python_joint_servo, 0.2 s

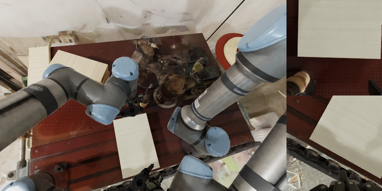R joints 44 -68 -137 -66 83 104, -84 -45 121, 11 6 -99, 50 -86 0, 0. L joints -130 -95 -116 -64 86 138, 244 -40 114, -12 0 -99, -4 100 0, 84. Camera 83 -1 748, 30 -19 -93, -24 -96 12
right.servo_j([0.776, -1.193, -2.398, -1.152, 1.457, 1.815])
right.gripper.move(0.000)
left.servo_j([-2.265, -1.655, -2.026, -1.120, 1.495, 2.404])
left.gripper.move(0.084)

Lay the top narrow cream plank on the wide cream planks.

right.servo_j([0.776, -1.193, -2.398, -1.152, 1.457, 1.816])
left.servo_j([-2.023, -1.716, -1.907, -1.174, 1.489, 2.358])
left.gripper.move(0.083)
